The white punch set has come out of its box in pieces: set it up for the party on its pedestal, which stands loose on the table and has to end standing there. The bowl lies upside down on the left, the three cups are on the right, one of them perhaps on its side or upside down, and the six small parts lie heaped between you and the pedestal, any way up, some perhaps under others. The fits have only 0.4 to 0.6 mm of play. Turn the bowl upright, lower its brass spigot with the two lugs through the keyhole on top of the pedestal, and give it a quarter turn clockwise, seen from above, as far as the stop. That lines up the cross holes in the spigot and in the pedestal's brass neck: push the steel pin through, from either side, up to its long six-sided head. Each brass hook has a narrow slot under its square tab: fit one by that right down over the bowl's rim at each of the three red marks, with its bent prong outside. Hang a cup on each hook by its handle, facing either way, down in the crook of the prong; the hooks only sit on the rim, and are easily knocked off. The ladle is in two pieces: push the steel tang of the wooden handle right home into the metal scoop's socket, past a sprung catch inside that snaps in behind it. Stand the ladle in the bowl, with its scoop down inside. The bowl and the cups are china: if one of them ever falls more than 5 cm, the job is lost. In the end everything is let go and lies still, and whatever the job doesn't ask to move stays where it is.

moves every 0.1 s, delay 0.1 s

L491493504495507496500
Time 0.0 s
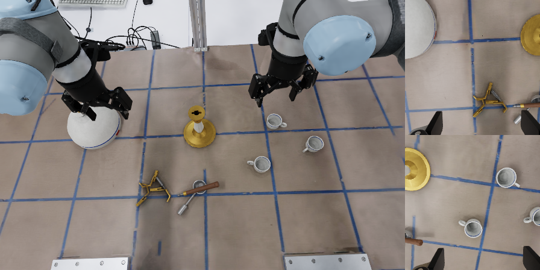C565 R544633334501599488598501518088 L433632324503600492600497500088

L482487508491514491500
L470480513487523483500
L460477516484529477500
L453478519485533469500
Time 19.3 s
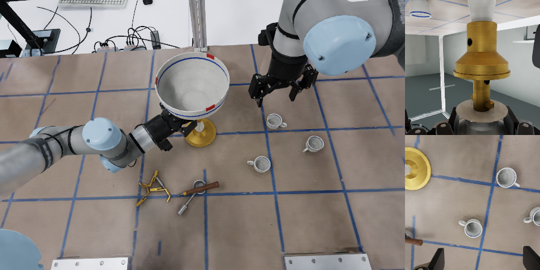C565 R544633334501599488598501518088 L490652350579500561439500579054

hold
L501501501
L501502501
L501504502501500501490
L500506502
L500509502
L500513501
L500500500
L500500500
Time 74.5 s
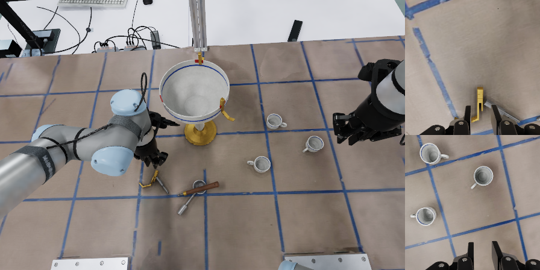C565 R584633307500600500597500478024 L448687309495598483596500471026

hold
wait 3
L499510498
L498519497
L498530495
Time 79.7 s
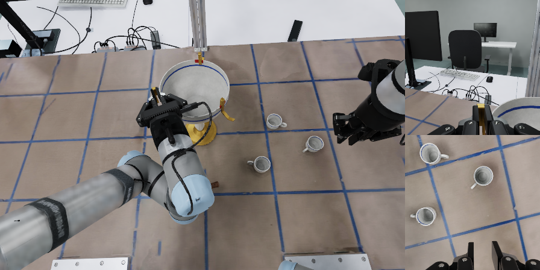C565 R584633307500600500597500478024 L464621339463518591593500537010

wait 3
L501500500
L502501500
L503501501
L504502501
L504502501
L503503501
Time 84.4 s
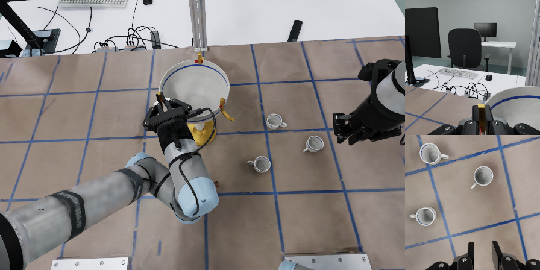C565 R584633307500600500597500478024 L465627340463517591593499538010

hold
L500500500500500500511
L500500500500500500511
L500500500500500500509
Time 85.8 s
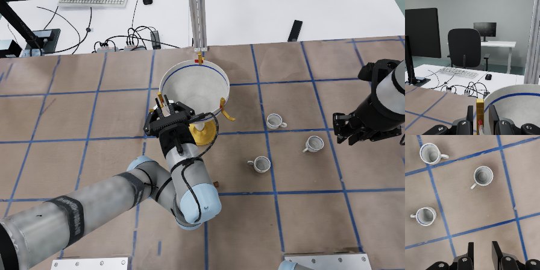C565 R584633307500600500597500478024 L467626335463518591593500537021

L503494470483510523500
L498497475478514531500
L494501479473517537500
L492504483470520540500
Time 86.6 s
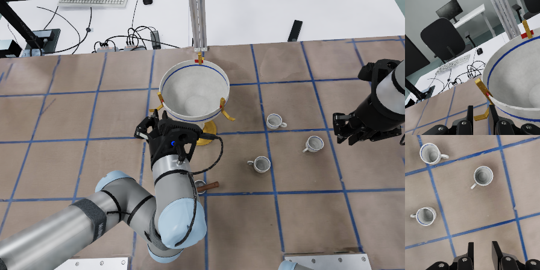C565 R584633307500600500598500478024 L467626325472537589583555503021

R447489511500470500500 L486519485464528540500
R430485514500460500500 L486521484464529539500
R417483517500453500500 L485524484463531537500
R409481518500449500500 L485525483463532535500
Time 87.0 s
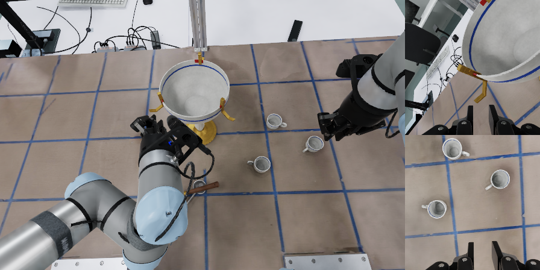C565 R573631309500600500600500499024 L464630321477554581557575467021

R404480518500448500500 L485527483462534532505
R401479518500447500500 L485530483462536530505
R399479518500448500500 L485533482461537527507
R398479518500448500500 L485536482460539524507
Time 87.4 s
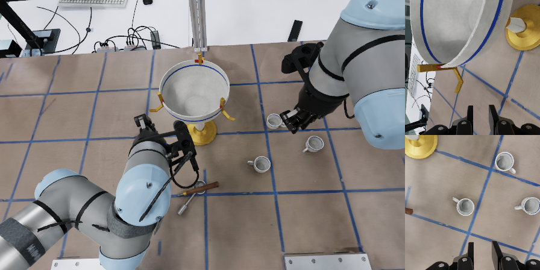C565 R550626313500600500591500541024 L460637318480572567522570432022

R398479518500450500500 L484540481460540520500
R398479518500451500500 L484544481459541517500
R398480518500452500500 L484548480459543512500
R398480518500453500500 L484552479459543508500
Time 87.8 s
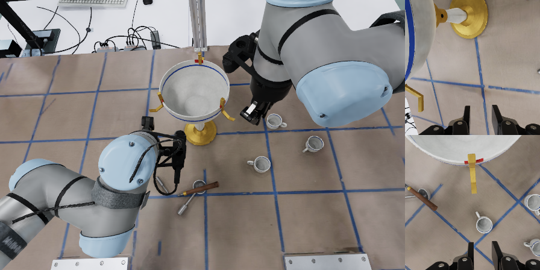C565 R526621318500600500567500575024 L456646314483587546485544411028

R400482517500455500500 L484558479460544502500
R402483517500457500500 L483562478460544497500
R414492514500463500500 L484568478463543490500
R426499512500469500500 L484572478465542485500
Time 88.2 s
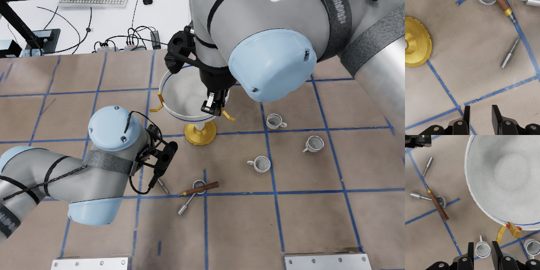C565 R502616322500600500534500594024 L453660309491598518451512414028

R446508508500478500500 L488571480471536482500
R463515505500485500500 L490570481476530482500
R478513503500491500500 L494560484483521485500
R487510502500495500500 L497550487489514489500
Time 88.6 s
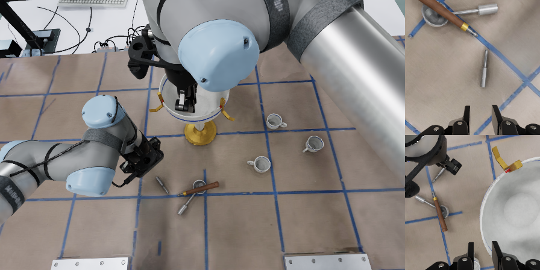C565 R488617324500600500514500599024 L449677304506600493427499431028

R493506501 L499535491493508493500
R497503501 L500522494497504496500
R498502500 L500512497498502498500
L500506498
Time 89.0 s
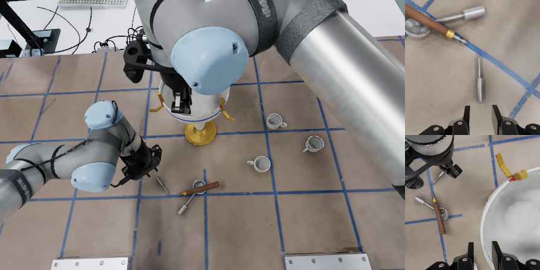C565 R486619324500600500511500599024 L449686302512598485421500438028

L500503499
L500502499
hold
hold
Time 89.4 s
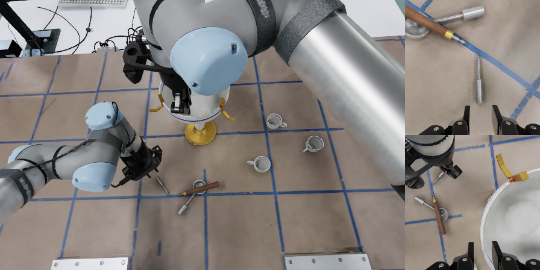C565 R486619324500600500511500599024 L449687302512598484421500439028

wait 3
R501509501
R502519501
R503529501
R503536501
R503537501
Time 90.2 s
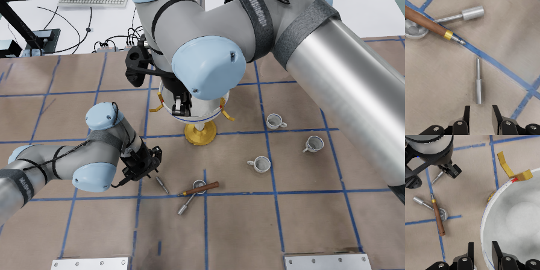C565 R486624324500600500511500599024 L449687301512598484421500439028

R502536501
R502529501
R501523500
R501515500
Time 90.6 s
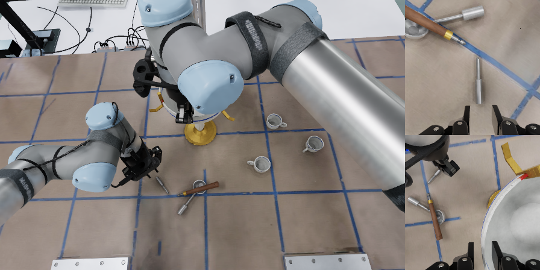C565 R486632324500600500511500599024 L449687301512598484421500439028

R501509500
R501505500501500500486
R501502501501500500486
R501500501501500500476
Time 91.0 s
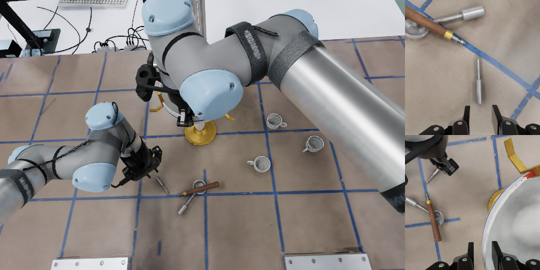C565 R486635324500600500511500599024 L449687301512598484421500439028

R500499500500500500476
R500498500500500500488
R500499500500500500490
hold
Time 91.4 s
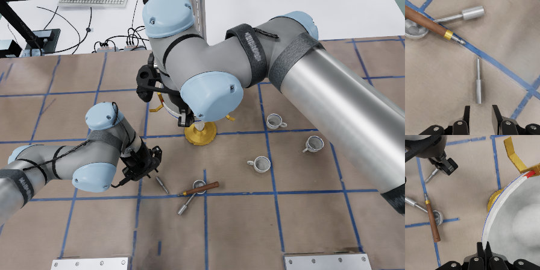C565 R486635325500600500511500599004 L449687301512598484421500439028

hold
R499499500500502500500
R497499500500503500496
R496500500500504500496
R495501500500505500496
R496501501500503500496
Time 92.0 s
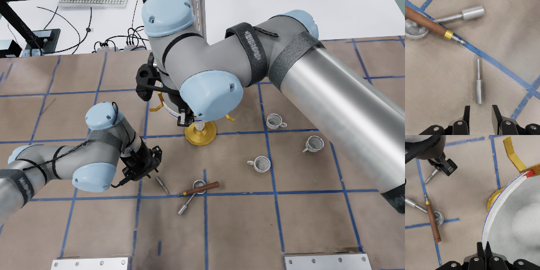C565 R486635325500600500513500599004 L449687301512598484421500439028

R497501500
R498501500
R499502500
R499502500
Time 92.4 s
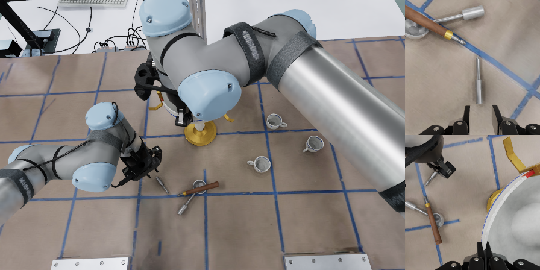C565 R486635325500600500515500599004 L449687301512598484421500439028

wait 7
L501509499
L502518498500499500500
L503529496500498500500
L504537495
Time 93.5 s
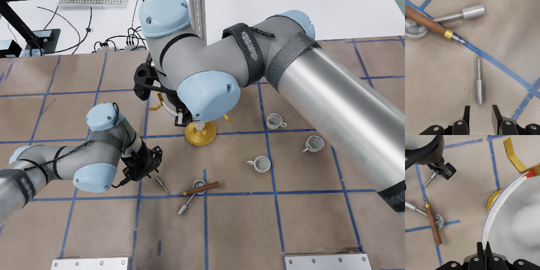C565 R485635325500600501515500599004 L449689301512598484421500439028

L504539494
L504539494
L504532494
L503526495
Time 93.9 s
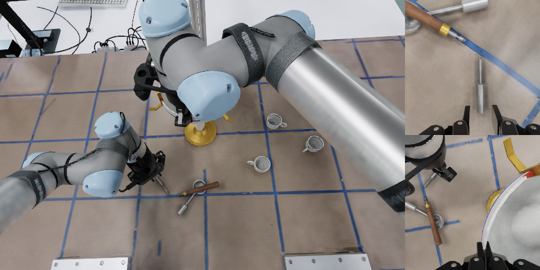C565 R485635325500600501515500599004 L450697300513598484422500438028

L502518496
L501511497
L501507498500499500490
L501503499500499500490
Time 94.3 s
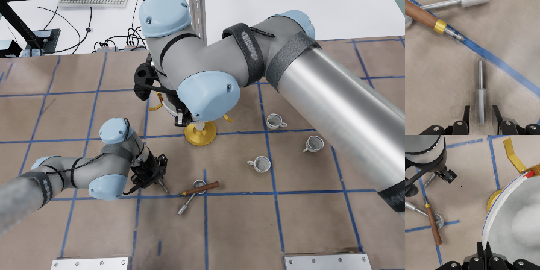C565 R485635325500600501515500599004 L450702300513598484422500437028

L501502499500499500472
L501501499500499500472
L500501499500500500478
L500501500500500500482
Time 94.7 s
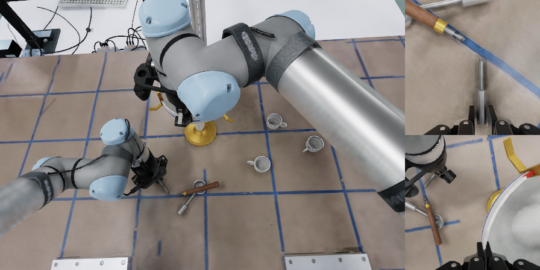C565 R485635325500600500515500599004 L451703299513598485422500437015

L500501500500500500489
L500501500500500500489
L500494500500500500489
L500487500
L499477504498501498490
L498467510498502496490
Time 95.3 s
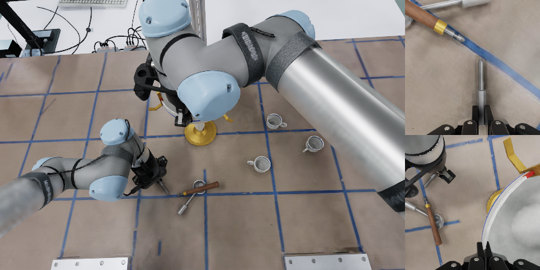C565 R485635325500600500515500599004 L451702299513598484423500437011

L496461526494507489490
L494458541492511483490
L496459558490517472490
L499461571489521464490
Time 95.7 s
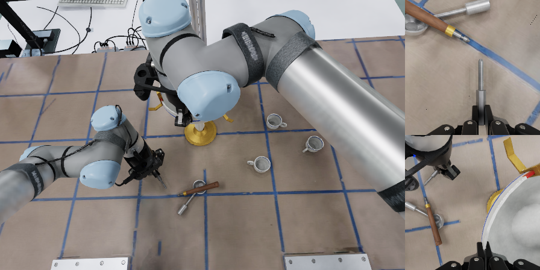C565 R485635325500600500515500599004 L450694304519596480420503440011

L506466579492524456490
L512469582495526450490
L522475583501525446490
L530478582505524444490
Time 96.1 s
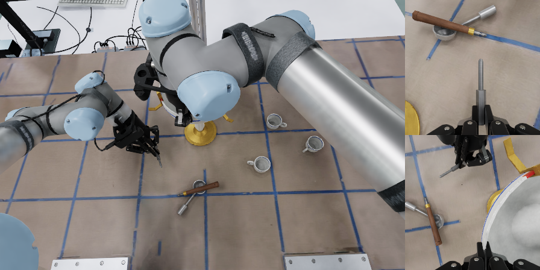C565 R485635325500600500515500599004 L452686321544583466415527456011

L541482581510520444490
L549483581513518444490
L557484581515514447490
L563483581517511450490
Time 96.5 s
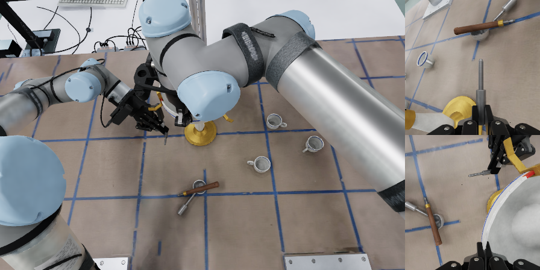C565 R485635325500600500515500599004 L461681341571558459430567474011

L568482580517507456490
L571480579517505460490
L569480571516503466490
L567480563515501471490
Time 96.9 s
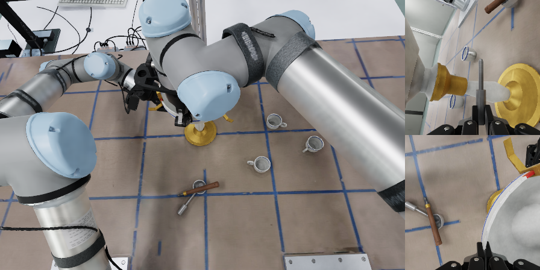C565 R485635325500600500515500599004 L476677360585533459460591489011

L554484543512500478490
L543487526509500484490
L527491508506500490490
L515494496503500494490
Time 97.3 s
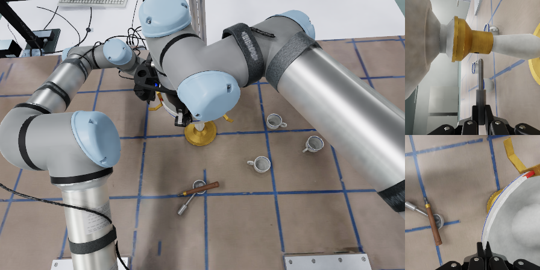C565 R485635325500600500515500599004 L490673372590519461479598499011

L508496494502500497490
L503498494
L501497496
L500496498
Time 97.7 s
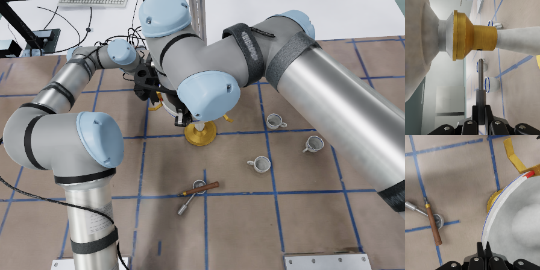C565 R485635325500600500515500599004 L493673371591516462483598501011

L500497499
L500497500
L500497500
L500498500
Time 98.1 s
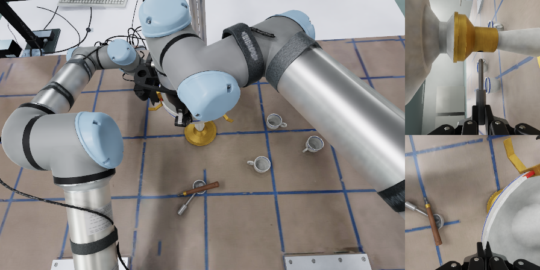C565 R485635325500600500515500599004 L493672371591516462483598502011

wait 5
L499501499
L498501497499502501490
L497502495
L496502494
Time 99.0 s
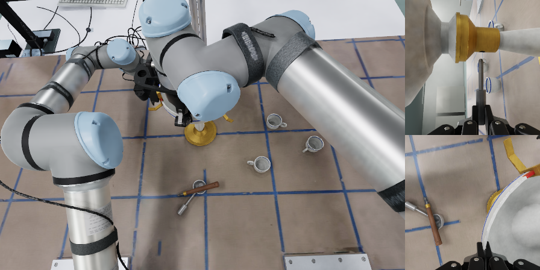C565 R485635325500600500515500599004 L493672370591517461483598502011

L497501494
L497501494
L497500495
L498500495
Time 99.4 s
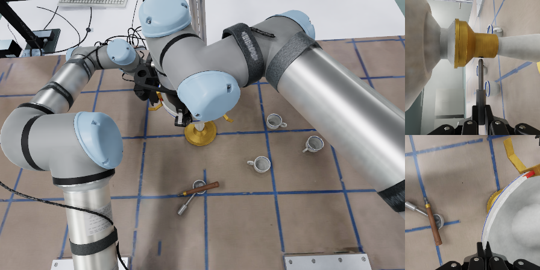C565 R485635325500600500515500599004 L492672369590517460482598501011

L498500495
L498500494
L497500492
L497500490
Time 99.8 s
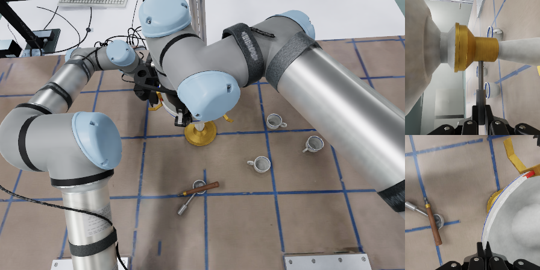C565 R485635325500600500515500599004 L492672367590517460482598501011

L496500489
L496500487
L496500487
L496500487
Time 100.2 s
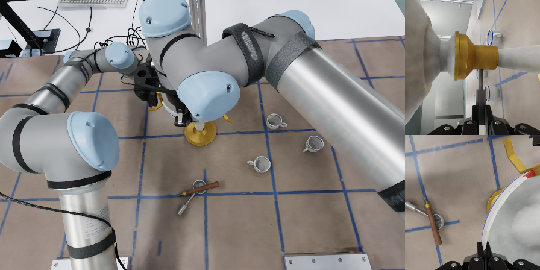C565 R485635325500600500515500599004 L492672365590517460482598501011

L497500486
L497500486
L497500487
L497500487
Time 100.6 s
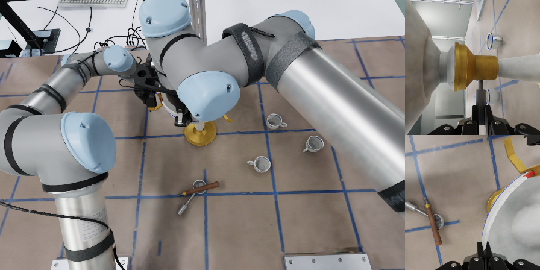C565 R485635325500600500515500599004 L491672362590517460482598502011

L498500490
L498500493
L499500496
L499500497
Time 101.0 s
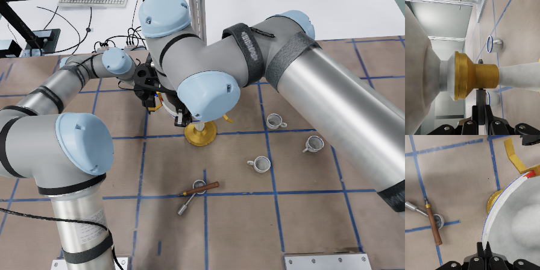C565 R485635325500600500515500599004 L490672360590517460482598502011

hold
hold
R501500500500500500514 L499500499500501500514
hold
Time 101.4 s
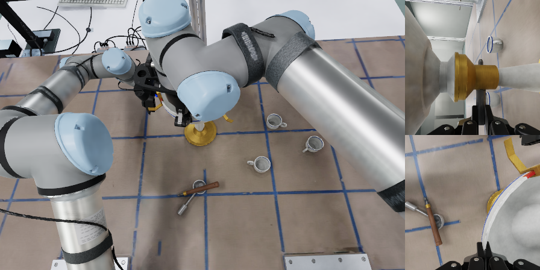C565 R485635325500600500515500599004 L490672359590517460482598502011

R501500500500501500520 L499500499500501500511
R501500501500501499520 L500500499499501500511
R502500500500501499509 L500501500500500500508
R502500500500500499506
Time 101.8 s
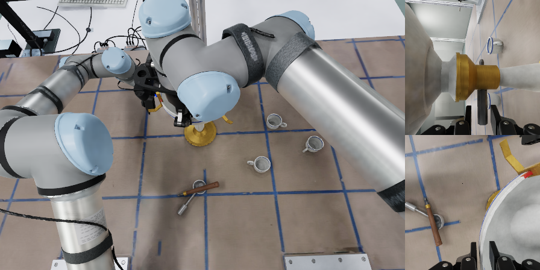C565 R485635325500600500515500599021 L490672359590517460482598502024

hold
hold
hold
hold
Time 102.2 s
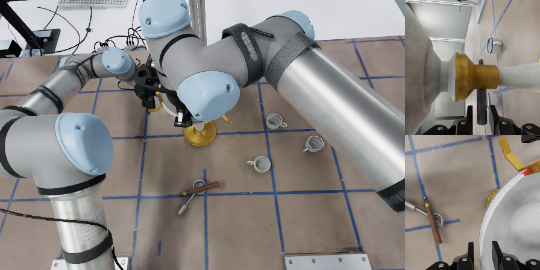C565 R486635325500600500515500599024 L490672359590517460482598502022

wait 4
R499493500 L494498503
R499486501 L488497506
R501474501 L476494509499500502500
R504464501500499501500 L466492511498501503500
R515457501500494501500 L453487505495501508500
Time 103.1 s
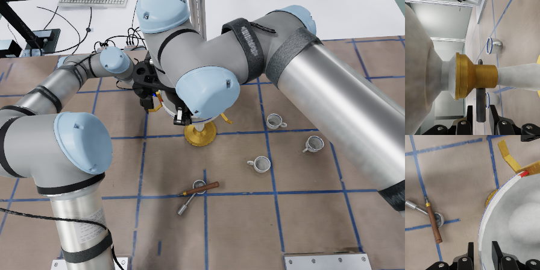C565 R485632325500600501515499599024 L488672360590517460482598502022

R527453501500490500500 L442482498492501513500
R546457502500482500500 L431476484488499521500
R563463503500475500500 L424469473485497529500
R578474503500470500508 L418467463483493536500
